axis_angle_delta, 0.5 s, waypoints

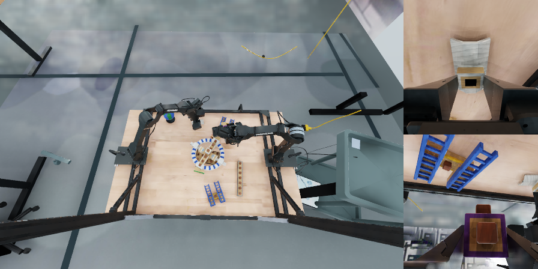R 186 -116 149, 75 17 -64, -23 97 0, 31. L 283 61 23, 9 -33 -94, 97 24 1, 31. Camera -290 22 1046, 41 1 -91, 2 -100 0

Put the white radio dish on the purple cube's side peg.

right position: 0.0 0.0 0.0; rotation: 0.55 -0.47 -0.69 0.2; gripper: 0.0
left position: 0.0 -0.1 0.1; rotation: 0.97 -0.06 0.24 0.2; gripper: 5.5
